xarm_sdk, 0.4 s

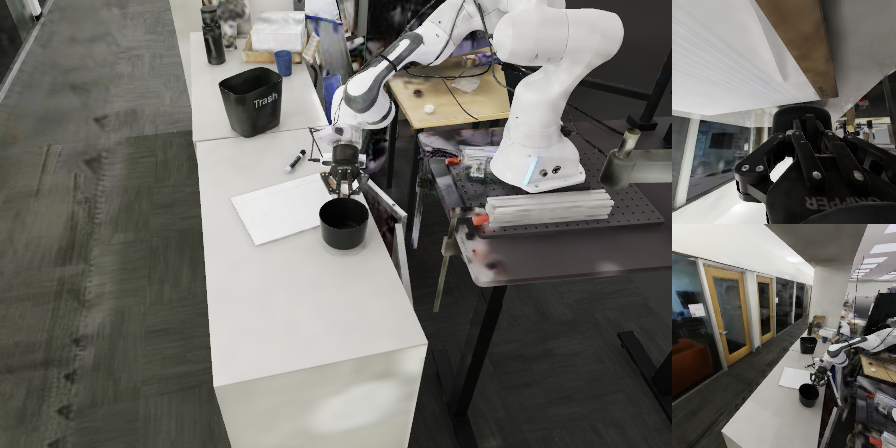R 430 -70 48, 12 84 -53, -99 15 1, 24. Camera 560 1007 957, -7 -74 -67, -99 10 0
arm.set_servo_cartesian([430.0, -70.1, 48.3, 179.2, 58.2, -99.2])
arm.set_gripper_position(230)

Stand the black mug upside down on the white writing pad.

arm.set_servo_cartesian([428.5, -70.5, 49.8, 179.3, 58.2, -99.1])
arm.set_gripper_position(232)
